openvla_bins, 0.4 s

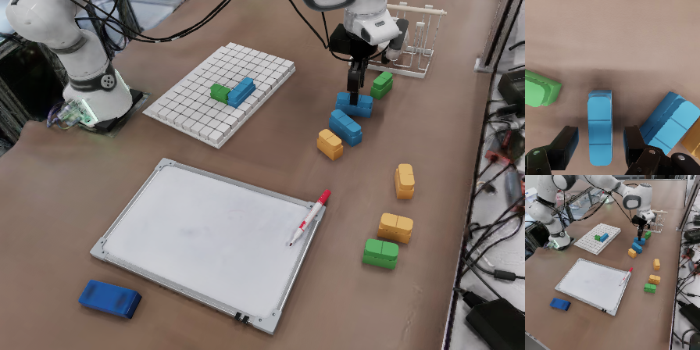R 245 -214 1012, 11 63 77, -36 75 -56, 48. Camera 740, -11 -63 -77

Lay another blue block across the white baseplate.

128 129 128 128 128 128 194
